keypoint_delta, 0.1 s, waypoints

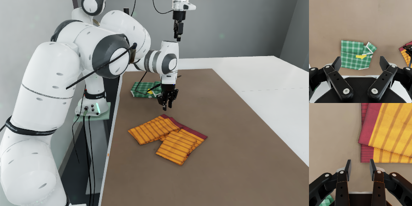R 68 538 909, 0 100 0, -74 0 -67, 39. L 135 253 1225, -4 100 -1, 8 -1 -100, 88. Camera 595, 0 49 87, 100 0 0

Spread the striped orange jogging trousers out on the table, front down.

R500515499501500504495499497
